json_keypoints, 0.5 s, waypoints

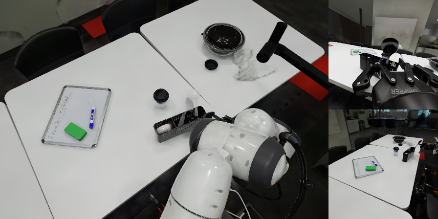R 271 -498 156, 98 21 5, 20 -97 12, 61. Camera 74 -67 998, 39 -32 -86, -64 -77 0
{"arm": {"points": [153.8, -523.2, 149.7, 262.6, -458.5, 151.3, 279.1, -537.2, 161.0]}}

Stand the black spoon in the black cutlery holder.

{"arm": {"points": [91.4, -540.6, 144.5, 194.8, -459.5, 148.2, 219.9, -563.2, 161.6]}}
